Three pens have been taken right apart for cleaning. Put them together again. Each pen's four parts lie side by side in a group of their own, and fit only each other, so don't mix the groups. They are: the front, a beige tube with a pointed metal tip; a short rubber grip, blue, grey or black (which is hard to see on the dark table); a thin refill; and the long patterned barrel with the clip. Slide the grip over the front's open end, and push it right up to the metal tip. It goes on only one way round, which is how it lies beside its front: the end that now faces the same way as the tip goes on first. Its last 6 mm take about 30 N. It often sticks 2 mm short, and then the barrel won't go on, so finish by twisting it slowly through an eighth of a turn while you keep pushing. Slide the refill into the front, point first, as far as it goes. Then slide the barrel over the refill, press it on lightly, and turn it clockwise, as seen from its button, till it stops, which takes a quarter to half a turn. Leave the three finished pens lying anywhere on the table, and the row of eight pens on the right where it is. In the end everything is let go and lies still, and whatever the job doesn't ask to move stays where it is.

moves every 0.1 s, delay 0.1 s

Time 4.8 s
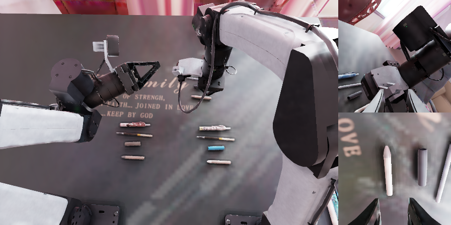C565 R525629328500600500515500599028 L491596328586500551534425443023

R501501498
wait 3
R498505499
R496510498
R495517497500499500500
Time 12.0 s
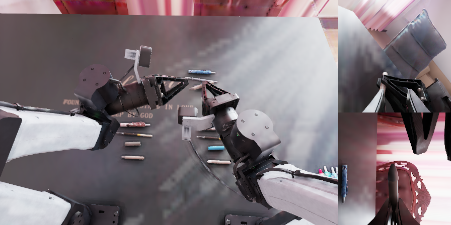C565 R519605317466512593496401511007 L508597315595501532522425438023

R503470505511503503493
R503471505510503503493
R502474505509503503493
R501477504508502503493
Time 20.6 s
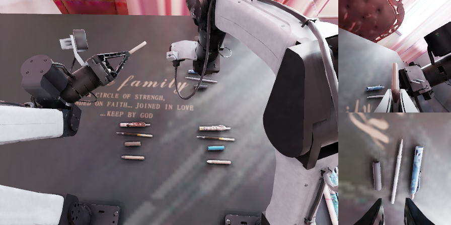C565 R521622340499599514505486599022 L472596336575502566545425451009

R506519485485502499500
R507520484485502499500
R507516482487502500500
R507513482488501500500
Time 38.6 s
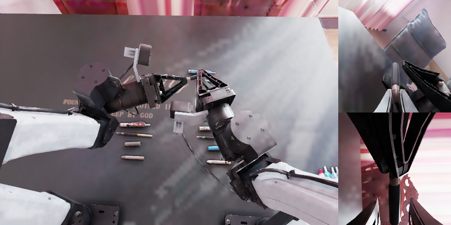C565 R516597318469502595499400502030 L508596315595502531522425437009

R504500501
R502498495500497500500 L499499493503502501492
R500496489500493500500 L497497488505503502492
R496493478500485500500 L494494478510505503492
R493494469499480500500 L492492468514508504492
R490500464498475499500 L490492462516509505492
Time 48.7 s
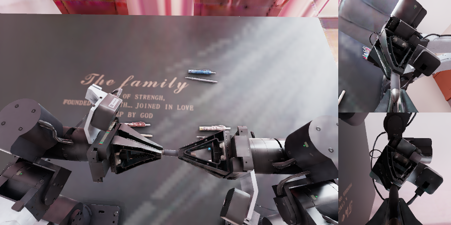C565 R503582268400500502500400504009 L496581269600501491493441420009

R495501494502497500500 L505501493476504503492
R497501497502498500500 L504501495481502502492
R499501499503500500500 L502501498486501502492
R501501502503501500500 L501501500491499501492
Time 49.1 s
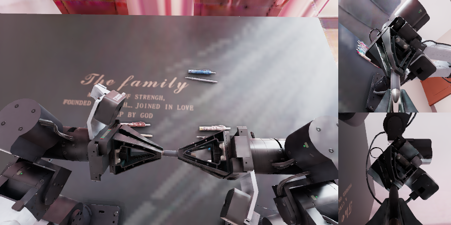C565 R503581267400500502500400503009 L496581269599501490494429430009

R501501501 L501502500493499501492
R503502504503503500500 L499502503493498501492
R505502506503504500500 L497502505494497501492
R504502505503504500500 L498502504494497501492
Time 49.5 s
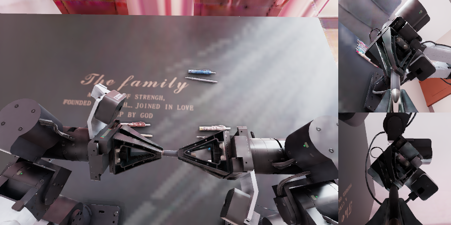C565 R503581268400500502500400503009 L496581269600501490494428431009

R504502504503504500500 L498502504494498501492
R504502504503504500500 L498502503494498501492
R504502504503503500500 L498502503494498500492
R504502505502503500500 L498502503494498501492
R504502505502504500500 L498502504494498501492
R504502504503503500500 L498502503494497501492
R504502504503503500500 L498502503495497501492
R504502504503503500500 L498502503495498500492
R504502504503503500500 L498503504494498501492
R504502504503503500500 L498502504495498501492
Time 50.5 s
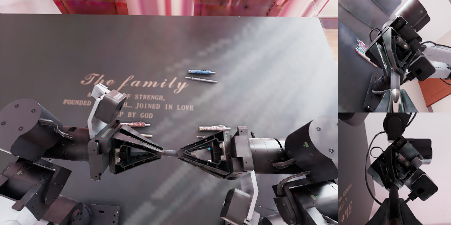C565 R503581268400500502500400503009 L496581269600501490494427432009

R504502504503503500500 L498502503495498500492
R504502504503503500500 L498502503495497500492
R504502504503503500500 L498502503495498500492
R503502504503503500500 L498502503495498501492
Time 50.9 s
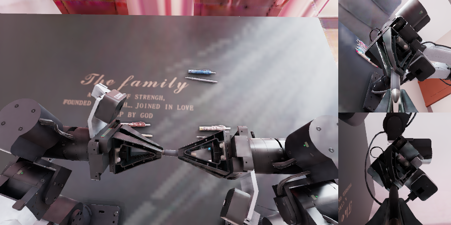C565 R503581268400500502500400503009 L496581269600501490494427432009

R503502504503503500500 L498502503496498501492
R503502504503503500517 L498502503496497501492
R504502504503503500517 L498502503496497500492
R503502503502503500512 L498502502496498500492
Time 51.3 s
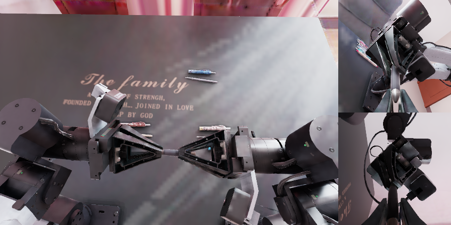C565 R503581268400500502500400502014 L496581269600501490494426433009

R501503500
R500504499
R500505500497500500500
R504505499497500500500 L496499500
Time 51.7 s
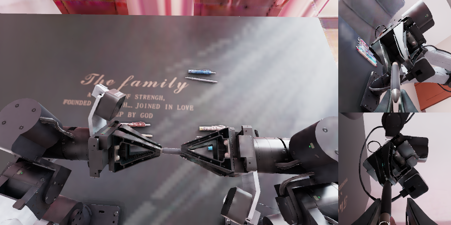C565 R504580269400500504500400498025 L495582270600501492496422438009

R508505499497500500500 L492499501
R511503503497500500500 L489499500
R512502505497499500500 L488500497
R509503509494499500500 L493500495501503500492
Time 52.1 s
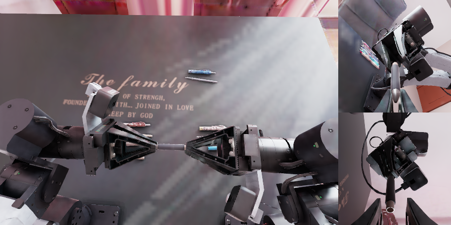C565 R506581270400500507500400498025 L493582272600501495498423437009

R505504514491501500500 L496501494501504500492
R504504519486505499500 L499500494501504500492
R505504524482509498500 L500499496501503500492
R507505529479513497500 L500499497
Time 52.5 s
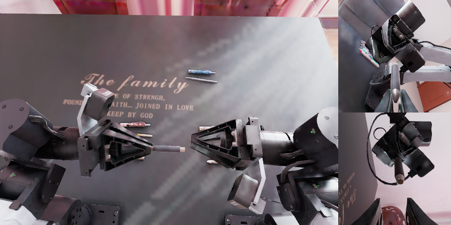C565 R508584275400501510500400507025 L491582271600501494497424436009

R507511532476515497500 L500498497
R508517533473516496500 L500498498
R509518534473516495500 L500497498
R509516534473516494500 L500497499
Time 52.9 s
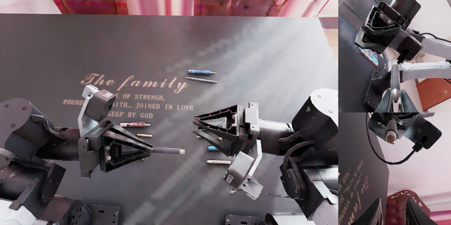C565 R510586284403508522499404527025 L491582270600501493496423436009

R509517533474517494500 L500496500
R510519532474517493500 L500497500
R510520530474517492500
R511519531474517492500
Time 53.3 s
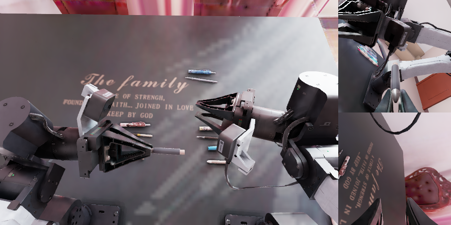C565 R513591294408521534498413549025 L491582270600501492496424435009

R511519530473516491500
R510521529473516491500
R509521528473516490500
R509523526474516489500
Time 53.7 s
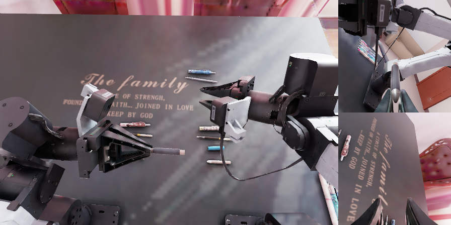C565 R516596304417537542500426567025 L491581270600501492496424435009

R510523526474516488500
R511523525474515487500 L501502512500499500492
R511523524474515487500 L502504522500498501492
R510522521476514487500 L506507535501496501492
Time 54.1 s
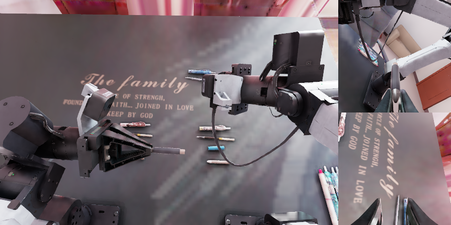C565 R518601313427554543502439580025 L491582270600501492496424435009

R510522517478513488500 L509508541503494500492
R508519512481511489500 L510508539506493500492
R508518511482511489500 L512506540508492499492
R507517512482510489500 L515502540509492499492
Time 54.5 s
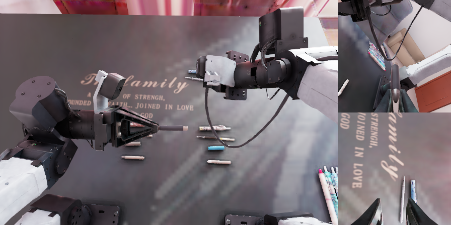C565 R521606322442571539505456590025 L494588283600503497500419441009

R507516512483509489500 L515501539509493499492
R508517512483509488500 L516502540508492499492
R508519510482509488500 L517503541508492499492
R507517509483509488500 L517505538506492499492
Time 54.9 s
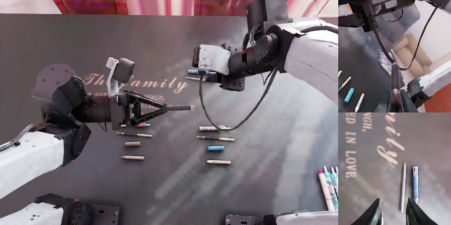C565 R523610328453582533508467594025 L498590295600503502504421439009

R507518509483509487500 L517507539505491498492
R508519508482508486500 L517507540505491498492
R507518507483508487500 L517506538505491498492
R509521508482508485500 L516505536505491498492
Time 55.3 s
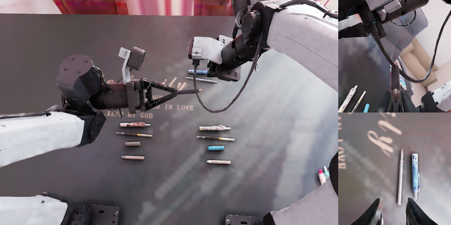C565 R525614335466591526511477597025 L503594307600503509508422438009

R510522507480508483500 L514504531505492498492
R508518503483507486500 L510503522504494498492
R508519498484506486500 L506501513503495499492
R509517493484506486500 L503499505502497499492
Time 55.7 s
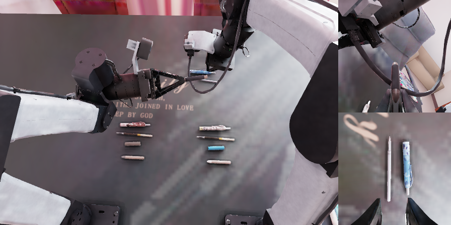C565 R527619342480597517515486598025 L507597316599503514511424436009

R507516497485505486500 L503498502
R506515497487504488500 L503498501
R505515492488503491500 L503498501
R505513489489503493500 L502499500
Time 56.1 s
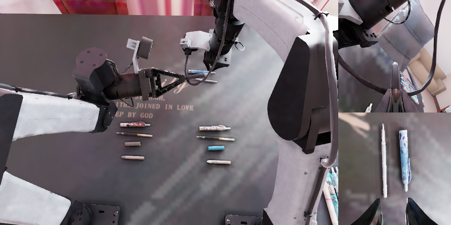C565 R528623345492599510517492598025 L507596317599502516512424436009

R503512491490503494500
R502512493491502494500
R501513494492502495500 L500502500
R501512492492501496500 L500503499
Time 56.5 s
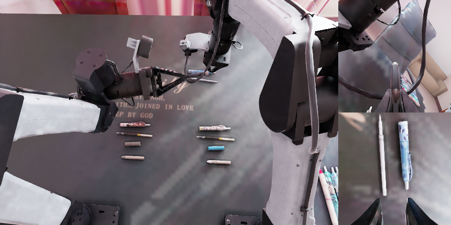C565 R530625346497600505519495598025 L507595317599501517512425434009

R500509490493501497500 L500503499
R499506491494501498500 L500502499
R499505491494501498500 L500502499
R499505491495501498500
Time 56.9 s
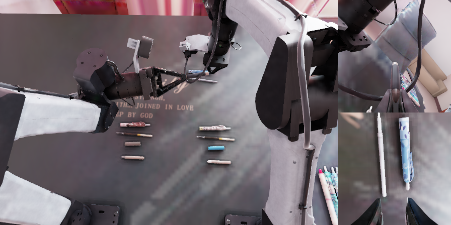C565 R530627346499600504519497598025 L508596317599501517512425435009

R498505491495501499500
R498505491495501499500
R500505493496501499500
R500503496
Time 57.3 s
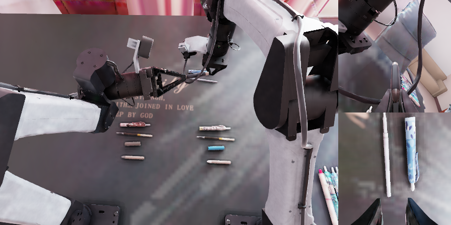C565 R530627344500600500520500598025 L508596317599501517512425435009

hold
R500498501
R500498502
R500498502
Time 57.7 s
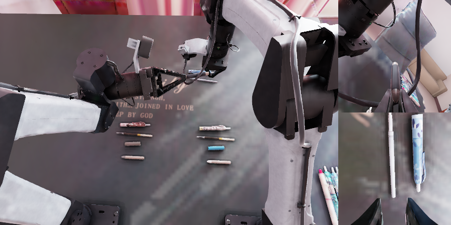C565 R530628343501600498520501598025 L508596317599501517512425435009

hold
hold
hold
R500500500
R499500499
R499500498
R499500498
R499500498
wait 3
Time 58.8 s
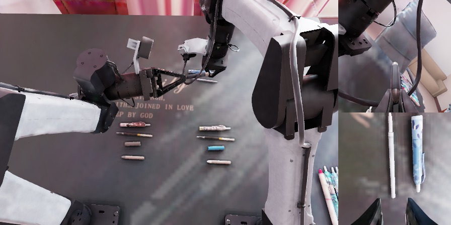C565 R529628343501600498520501598025 L508596317599501517512425435009

R500498500
R500496501
R500495502
R499494502
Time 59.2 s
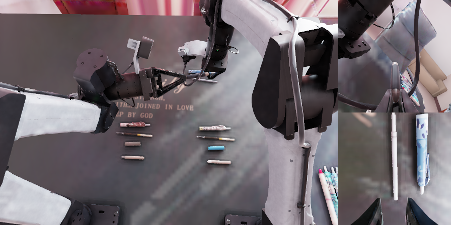C565 R529629343501600497520502598025 L508596317599501517512425435009

R500494502
R499495502
R500496501
R500497501
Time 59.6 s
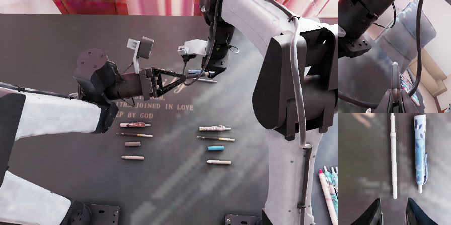C565 R529629343501600498520501598025 L508596317599501517512425435009

hold
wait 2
R499506500
R498511500
R498518500
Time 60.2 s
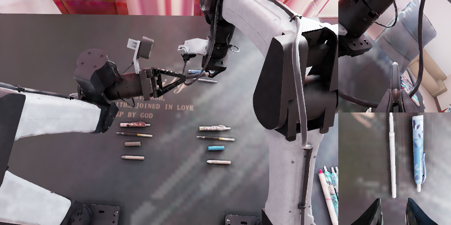C565 R529628343501600499520501598025 L508596317599501517512425435009

R498523499
R499521499
R499520500
R500520500
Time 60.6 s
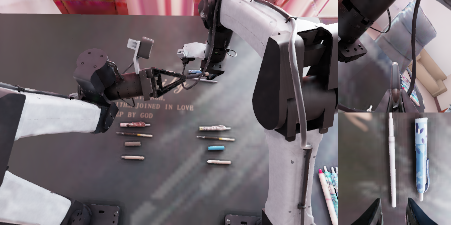C565 R529632343500600500520500598025 L508596317599502517512425435009

R500520499
R500519498
R500520497
R500521497
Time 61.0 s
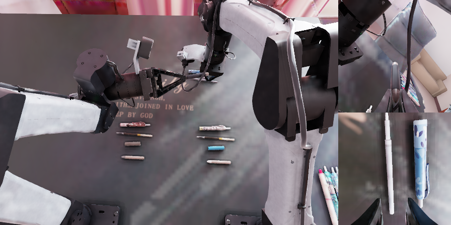C565 R529634344500600501520499598025 L508596317599502517512425435009

R500522497497499500500
R500520496497499500500
R501519496496499499500
R501517495496499499500
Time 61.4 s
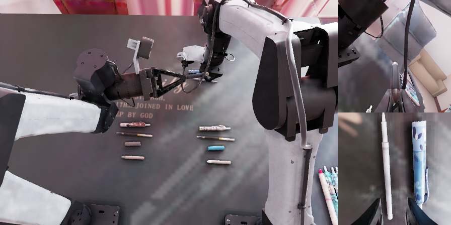C565 R529636344500600502520498598025 L508596317599502517512425435009

R501516495496499499500
R501516495496499499500
R501516495496499499500
R501516495496500499500
R501514495496500499500
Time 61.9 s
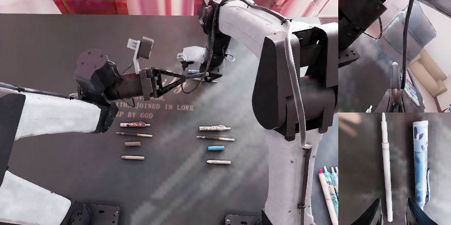C565 R529637344500600502520498598025 L508596317599502517512425435009

R501509496
R500503498
R500503498
R500503498
R500503498
R500503498
R500503498
R500503498
R500503498
R500503498
R500503498
R500502498499500500474
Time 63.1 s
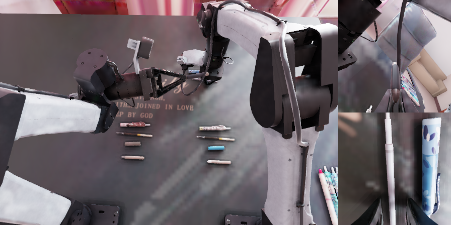C565 R529639343501600500520500598025 L508596317599502517512425435009

R500502498499500500474
R500502498499500500490
R500502498
R500502498
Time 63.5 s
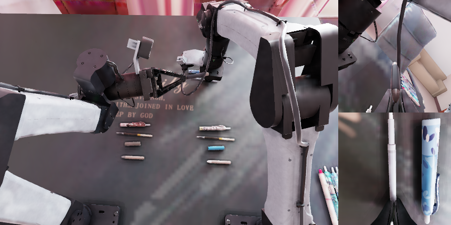C565 R529639344501600500520500598003 L508596317599502517512425435009

R500502498
R500495498
R500488498
R501476497
R503463497
R506450498503499502497
R510442498507499503497
R513439495509499503497
